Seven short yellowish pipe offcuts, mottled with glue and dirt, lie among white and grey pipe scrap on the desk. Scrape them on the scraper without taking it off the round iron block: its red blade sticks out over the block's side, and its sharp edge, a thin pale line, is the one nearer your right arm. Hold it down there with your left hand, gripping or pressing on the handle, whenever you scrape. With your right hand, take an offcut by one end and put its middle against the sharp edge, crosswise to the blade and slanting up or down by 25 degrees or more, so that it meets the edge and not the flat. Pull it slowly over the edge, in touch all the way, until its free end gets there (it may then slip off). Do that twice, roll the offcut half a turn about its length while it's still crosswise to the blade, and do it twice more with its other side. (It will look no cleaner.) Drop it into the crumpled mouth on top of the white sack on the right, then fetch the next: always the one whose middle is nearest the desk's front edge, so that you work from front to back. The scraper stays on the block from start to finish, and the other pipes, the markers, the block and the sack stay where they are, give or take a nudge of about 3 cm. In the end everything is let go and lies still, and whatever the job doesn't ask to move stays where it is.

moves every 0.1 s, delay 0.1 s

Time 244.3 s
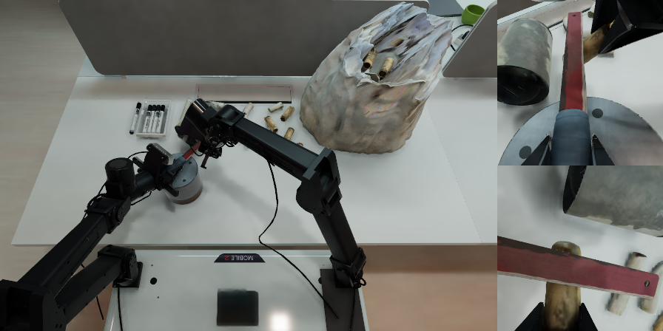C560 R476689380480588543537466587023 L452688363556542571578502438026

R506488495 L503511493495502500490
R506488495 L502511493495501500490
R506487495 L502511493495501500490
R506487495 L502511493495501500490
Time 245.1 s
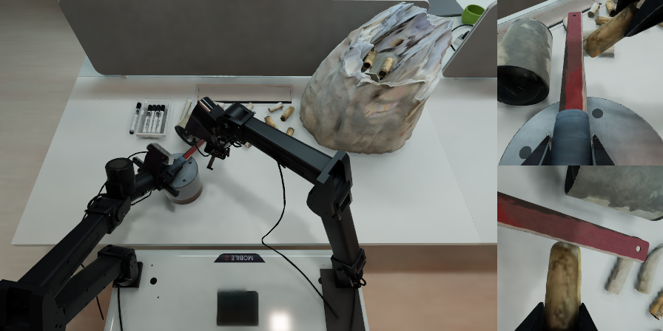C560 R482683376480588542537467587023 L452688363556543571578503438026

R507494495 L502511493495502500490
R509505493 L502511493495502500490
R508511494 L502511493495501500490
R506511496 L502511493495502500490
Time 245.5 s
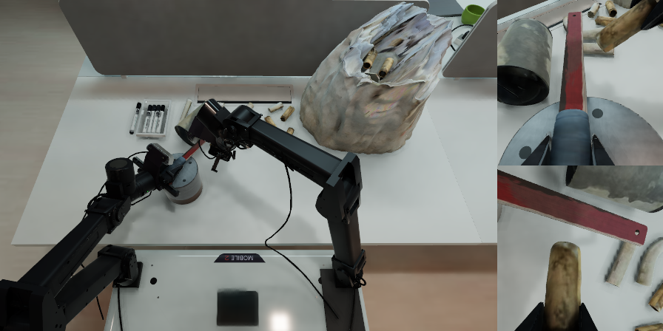C560 R485685373480588542537467587023 L452688363556542571578503438026

R497510503 L502511493495502500490
R489510509 L502511492495502500490
R482514514 L502511493495502500490
R479517517 L502511493494501500490
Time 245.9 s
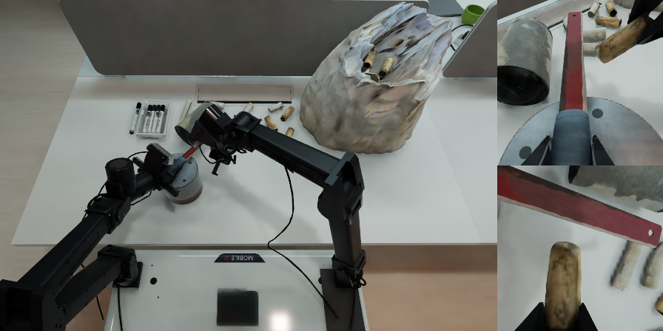C560 R481690376479588543537466587023 L452688363555542572578503438026

R481508515 L502511493495502500490
R485498512 L502511493495502500490
R491492508 L502511493495502500490
R495492505 L502511492495502500490
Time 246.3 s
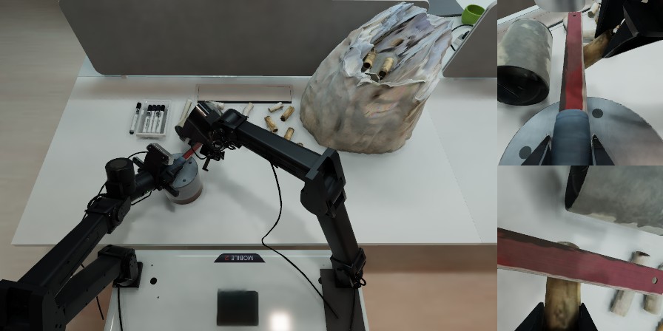C560 R476690380478587544538466586023 L452688363555543572578503438026

R498496502 L502511493495502500490
R498497502 L502511493495502500490
R499495501 L502511493495502500490
R500494500 L502511493495502500490
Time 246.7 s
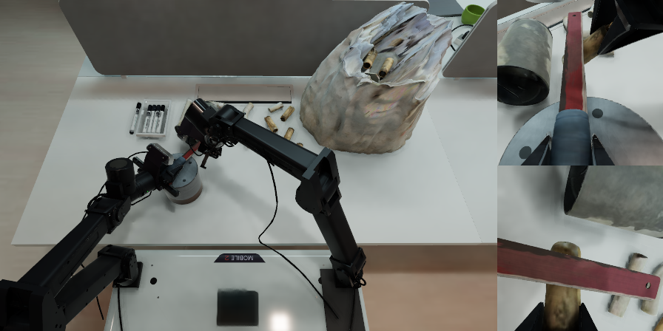C560 R476690380480588543537467587023 L452688363556543572578503438026

R502492498 L502511493495501500490
R505489497 L502511493495502500490
R507487496 L502511493495502500490
R506487495 L502511493494502500490
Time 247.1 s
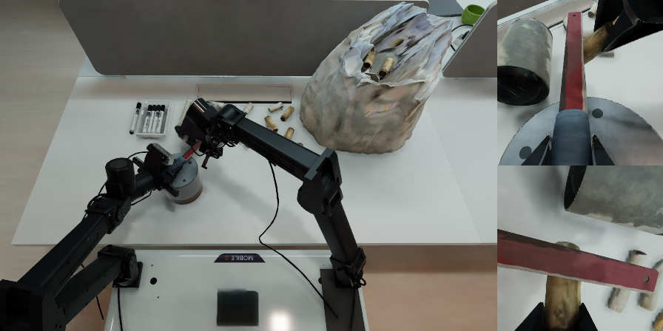C560 R477688379480588542537467587023 L452688363556542572578503438026

R506487495 L502511493494501500490
R506486496 L502511492495501500490
R506486496 L502511493495501500490
R506486497 L502511493495502499490
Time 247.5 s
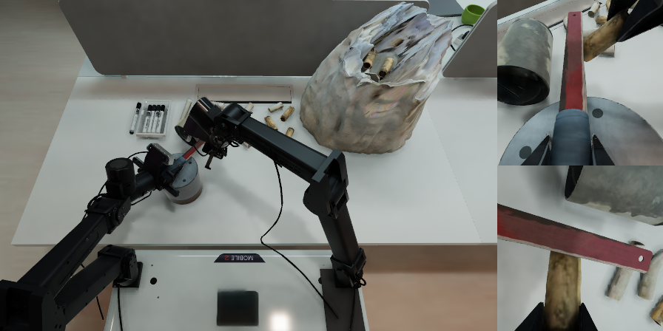C560 R480685377480589542537467587023 L452688363555543572578503438026

R505486496 L502511493494502499490
R505486496503500502490 L503511493494502499490
R506492496503500502490 L502511493495502500490
R508502494 L502511493495501500490
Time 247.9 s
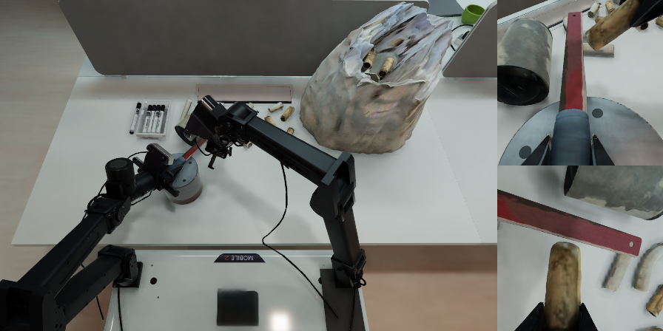C560 R483681375479588543537466586023 L452688363556542571578503438026

R509511493499503502490 L503511493495502500490
R509514494497505504490 L502511493495501500490
R503510497490511510490 L502511493495502500490
R499505500484516515490 L502511493495502500490
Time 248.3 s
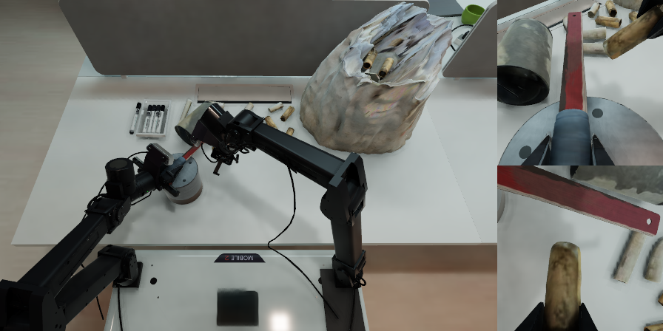C560 R486686372478589539543473586023 L452688363555542572578503438026

R496503501476523521490 L502511493495502500490
R495505500469528524490 L502511493495502500490
R494506500464531526490 L503511493495502500490
R493505499463532527490 L502511493495502500490
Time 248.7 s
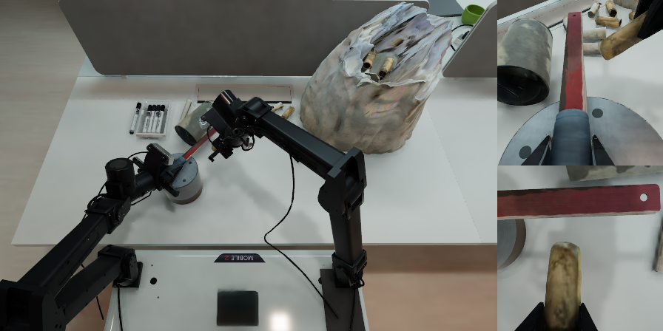C560 R485688374459590515574524563023 L452688363555542572578503438026

R491503498463533527490 L502511493495502500490
R489502500463534527490 L502511493495502500490
R489501501463534527490 L502511493495502500490
R490498502463535527490 L502511493495502500490
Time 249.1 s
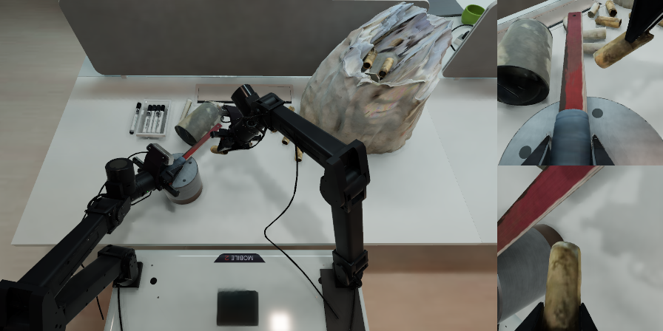C560 R483691374438578500578562513023 L452688363555542572578503438026

R490494503464535527490 L502511493495501500490
R489492505465536526490 L503511493495502500490
R489493506465537525490 L502511493494502500490
R490492506465537525490 L502511493494502499490
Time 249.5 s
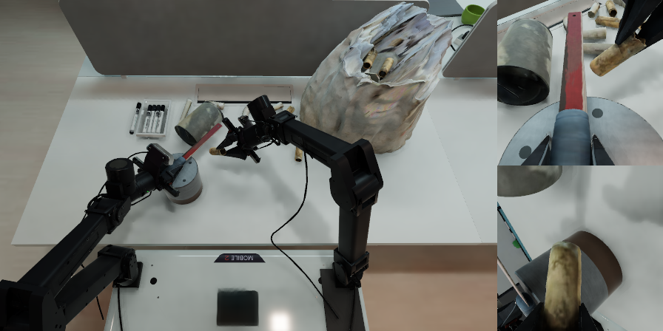C560 R480692375418557504548572449023 L452688363555543572578503438026

R491491507466538525490 L502511493495502500490
R492491508466539524490 L502511493495501500490
R492491509470536520490 L502511493495501500490
R494491510474532517490 L502511493495501500490
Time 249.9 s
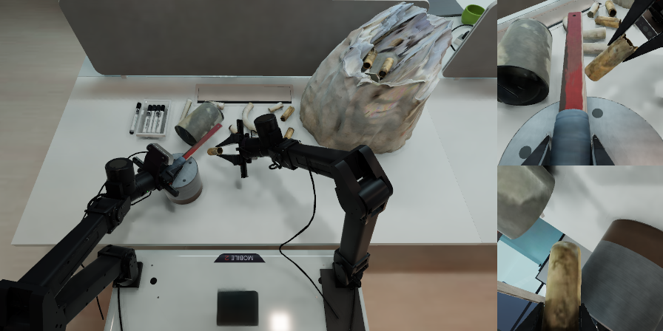C560 R478692376413542525497547412023 L452688363556542571578503438026

R496491509482525513490 L502511493495501500490
R498493508487518509490 L502511493495501500490
R499494506494510506490 L502511493494502500490
R500495503498505503490 L502511493494502500490
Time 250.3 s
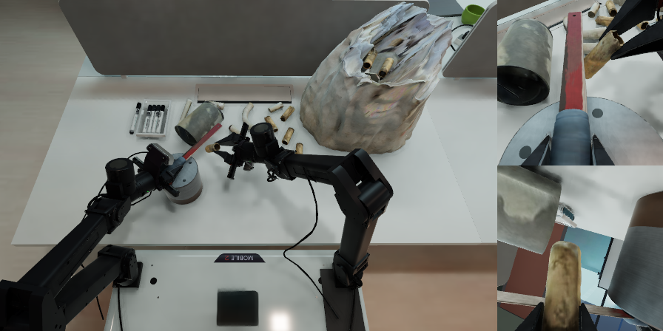C560 R476690379416539538471528408023 L452688363555543572578503438026

R499495501 L502511493494502499490
R500497500 L502511493495501500490
R500497500 L502511493495501500490
R500497500 L502511493495501500490
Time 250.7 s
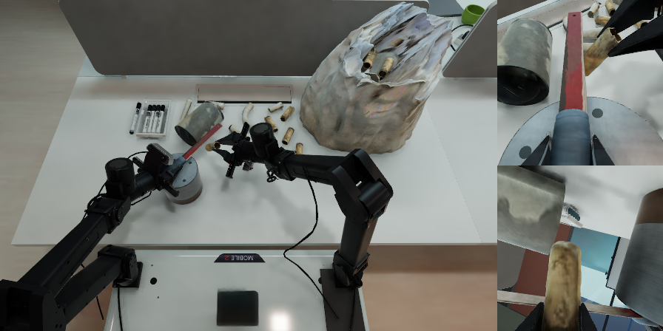C560 R477690380417539540469527409023 L452688363555543572578503438026

R499497500 L502511493495502500490
R500497500 L502511493495502500490
R500498500 L502511493494502499490
L502511493494502499490
